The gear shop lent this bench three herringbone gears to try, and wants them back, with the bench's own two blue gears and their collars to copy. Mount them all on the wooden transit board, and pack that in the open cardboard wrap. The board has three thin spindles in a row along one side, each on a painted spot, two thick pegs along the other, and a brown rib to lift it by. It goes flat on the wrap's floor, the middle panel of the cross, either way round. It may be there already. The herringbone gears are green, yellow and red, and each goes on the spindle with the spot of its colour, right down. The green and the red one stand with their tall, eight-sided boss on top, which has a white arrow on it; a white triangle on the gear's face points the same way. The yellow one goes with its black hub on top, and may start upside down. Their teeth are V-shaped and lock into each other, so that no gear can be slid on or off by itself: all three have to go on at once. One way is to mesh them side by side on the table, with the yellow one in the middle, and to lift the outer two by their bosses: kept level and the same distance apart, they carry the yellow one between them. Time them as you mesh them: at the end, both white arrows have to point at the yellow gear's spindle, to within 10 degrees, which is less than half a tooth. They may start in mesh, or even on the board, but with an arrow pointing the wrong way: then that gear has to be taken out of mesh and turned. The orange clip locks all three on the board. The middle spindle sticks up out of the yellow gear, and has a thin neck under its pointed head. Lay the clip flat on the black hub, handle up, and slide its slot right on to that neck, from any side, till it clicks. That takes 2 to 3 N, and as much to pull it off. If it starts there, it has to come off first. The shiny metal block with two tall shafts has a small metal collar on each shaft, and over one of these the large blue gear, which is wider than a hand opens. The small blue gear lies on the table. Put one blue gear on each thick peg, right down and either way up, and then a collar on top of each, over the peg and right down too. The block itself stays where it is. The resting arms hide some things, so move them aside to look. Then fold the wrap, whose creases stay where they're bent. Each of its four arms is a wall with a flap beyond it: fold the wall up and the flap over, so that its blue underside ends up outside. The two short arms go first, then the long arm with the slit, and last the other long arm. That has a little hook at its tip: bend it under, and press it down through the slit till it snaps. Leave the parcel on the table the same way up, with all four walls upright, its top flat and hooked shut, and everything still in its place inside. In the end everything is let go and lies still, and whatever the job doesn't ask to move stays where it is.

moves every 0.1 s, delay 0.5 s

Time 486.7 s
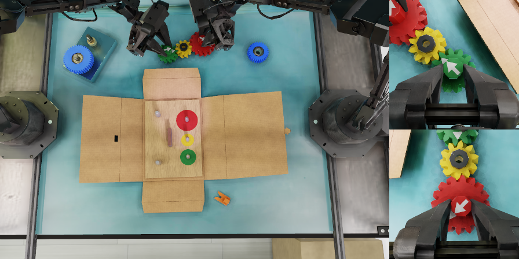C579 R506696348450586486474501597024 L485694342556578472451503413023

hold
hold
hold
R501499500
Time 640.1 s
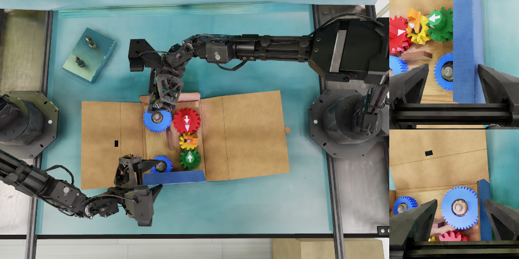C579 R470678296443575467497538593061 L481685250562571535505541409064

R500500491500498500500
R500500485499497499500
R500499481498496499500 L500500500
R500499478498496500500 L500500501
R500500476497496500500 L500500502
R501501471497496499500 L500501503
R501502469498495498500 L501501504
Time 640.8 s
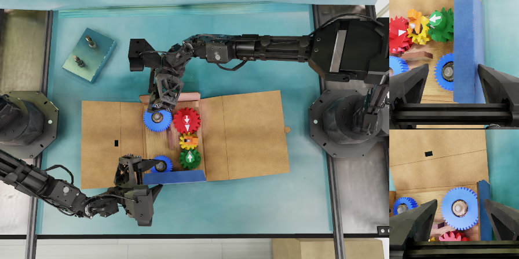C579 R470678296443575467496537593061 L481685250562571535505541409064

R502502469498495498500 L500501504
R503502471498496499500 L500501504
R503502475498496499500 L500501504
R504504481499497498500 L501501504
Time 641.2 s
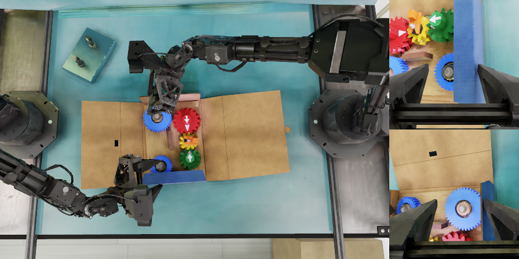C579 R469678294443575466495538592061 L481685250562570535505540409064

R504503491 L501501503
R504502495 L501501503
R504503496 L500502503
R505504496500501498500 L500502502
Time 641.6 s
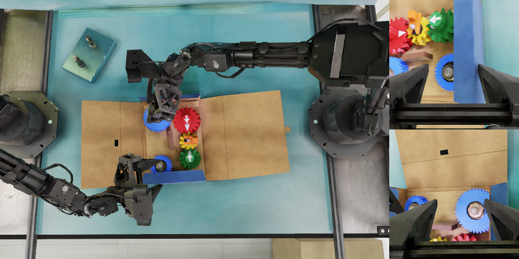C579 R469678288444574463492540591061 L481685250562570534505540409064

R505506497 L500502502
R504505498
R504505498501500499500
R504505498
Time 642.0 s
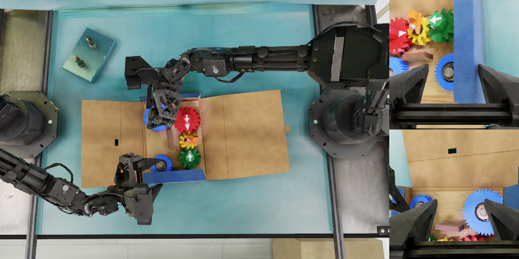C579 R469678285445574462490540591061 L481684251562570534505540409064

R504505499 L499502500
R503506499501500499500 L499501499
R503506499 L499501498
R504507499 L499501497
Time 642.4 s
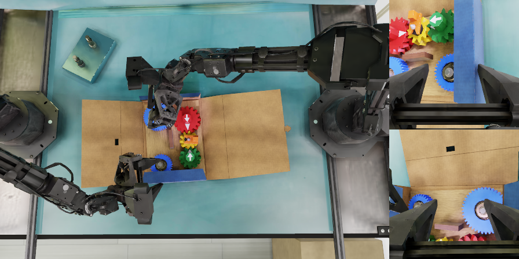C579 R470679286446575463492539592061 L481684251562570535505540409064

R504508500501500499500 L499501497
R504509500 L498501496
R505510501 L499500495
R505511502501500498500 L499501495500501500500
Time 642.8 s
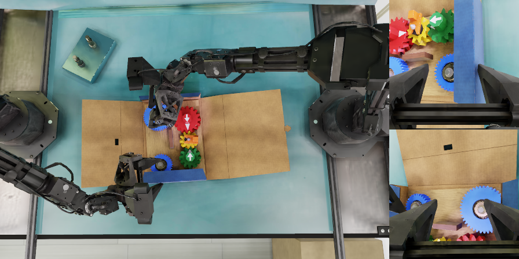C579 R470680286445576464493538592061 L481684251562570535505540409064

R505512503 L499501494
R505514504501501498500 L498501493
R505514506 L498501492
R506516506501501497500 L498501491
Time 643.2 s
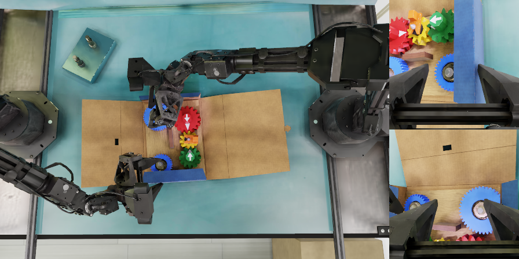C579 R470681286445576465492538592060 L481684251562570535505540409064

R506516507501501497500 L498501491500503500500
R506517509501502497500 L498501490
R506516507501501497500 L498501490
R506514506500501497500 L498501491
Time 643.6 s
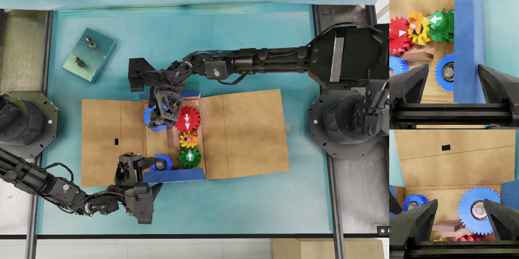C579 R470681286444575466492537593060 L481684251562570535505540409064

R506513507500501497500 L498501490
R506512506500501497500 L498500489
R506512506500501497500 L498501492
R506512506500501497500 L499500492
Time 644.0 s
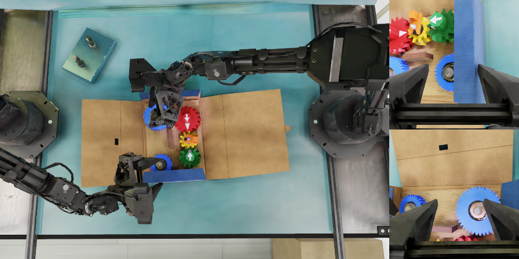C579 R470682287444576467492535593060 L481684251562570535505541409064

R505510505 L500501496
R503505503 L500500498
hold
L501499499
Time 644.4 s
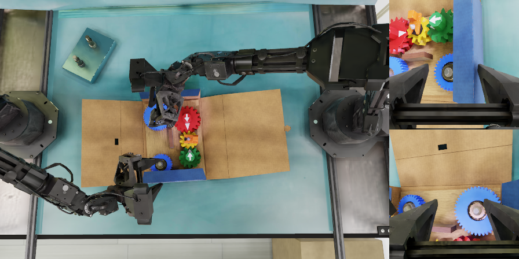C579 R470683287444576467493535593060 L481684251562570535505541409064

R500500498 L501499499
R500499498
hold
R500500498
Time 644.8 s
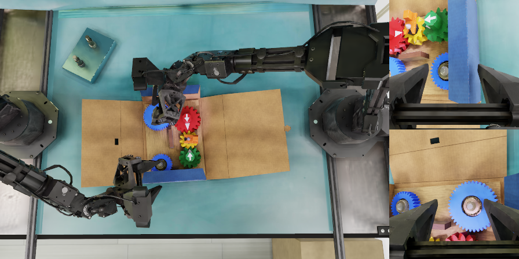C579 R471686289445577468495535593060 L481685249562571534503541409064

hold
R500493499 L501499501
R500486499499501500500 L502499503500499500500
R500480500498501501500 L502500505
R497472501498502503500 L502500505500498500500
R496471512499502504500 L503500508
R494473520500502505500 L503500508500497500500
R492476529500501505500 L502501507
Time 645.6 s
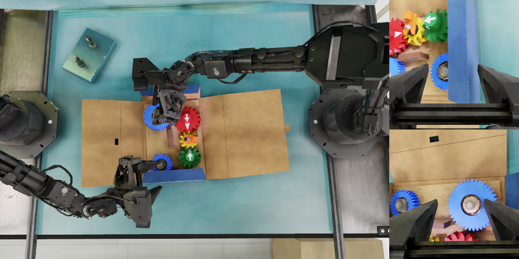C579 R472686289446578468495535593060 L481685249563570533503540409064

R491480534500500505500 L501501505
R492485534500500504500 L501501504
R492490533 L501501504
R493499522 L501501503
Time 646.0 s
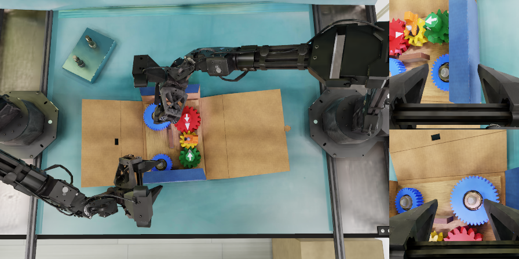C579 R473684291447578466497538593060 L481685250563570534504540409064

R493506513 L500501503
R494511503
R494512498
R495508491
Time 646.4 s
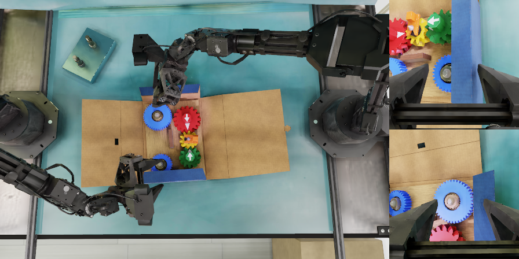C579 R472681302446577466496538593060 L482685251562570534505540409064

R497504484
R497497485
R496494484
R497492485
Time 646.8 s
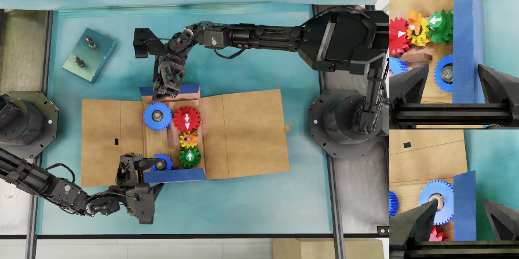C579 R471686307445576466496538593060 L482685251562570535506540409064

R496490488
R496488488
R496486488
R496485488
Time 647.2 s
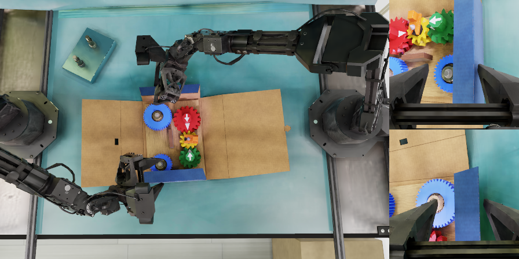C579 R472690304445577467497538593060 L482685251562570535506540409064

R496485486
R496485483
R496484482
R495485482500499503500
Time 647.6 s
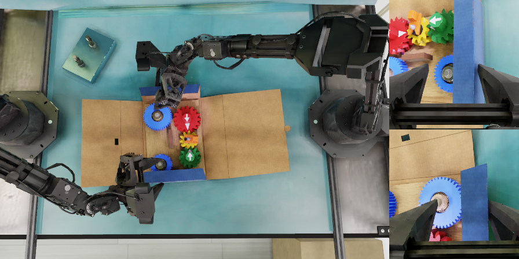C579 R472691302446577467497538593060 L482685251562570535506540409064

R495485483499498503500
R495485484499498502500
R495485485499498502500
R495485485500498503500
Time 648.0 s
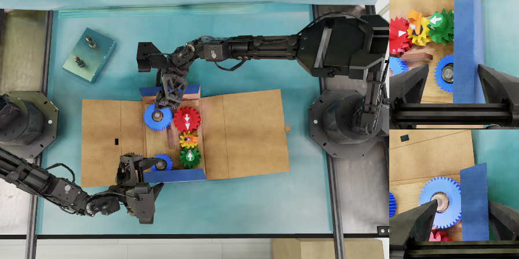C579 R472691301445577468498537593061 L482685251562570535506540409064

R495485486500498503500
R495486489500498503500
R496490494
R498495499
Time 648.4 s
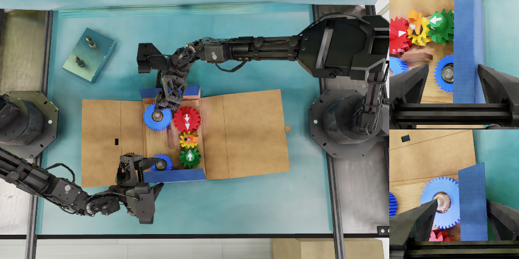C579 R472691300445577469499537593061 L482685251562570535506540409064

R498496500
R498497500
R498498500
R498497500
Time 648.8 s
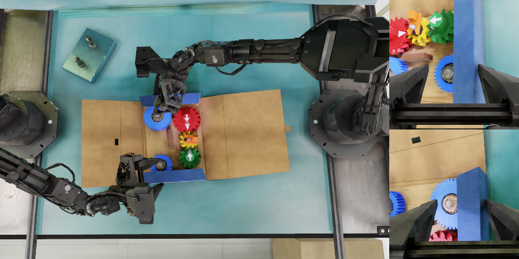C579 R472689297444576467496537593061 L482685251562570535506540409064

R498498500
R499498500
hold
hold
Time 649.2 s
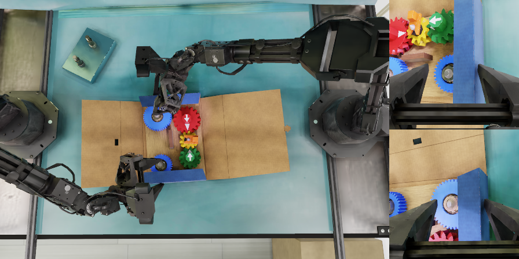C579 R472688297444576467496537593061 L482685251562570535506540409064

R499498504 L500498496
R499498510 L501496491
R499493512 L501491489
R501490515 L501487487
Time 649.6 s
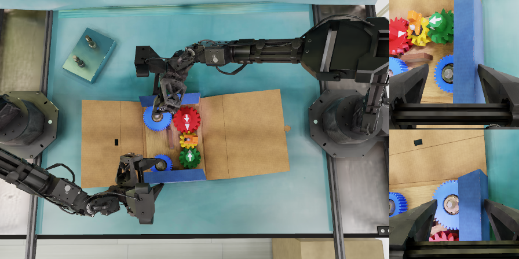C579 R471688297444576467496537593061 L482685251562570535506540409064

R502486515 L500481488
R502482514 L500476491
R509481513499505498500 L496472495500504501500
R515482512499507496500 L492472497501507502500
R528490511497512493500 L485480501503511505500
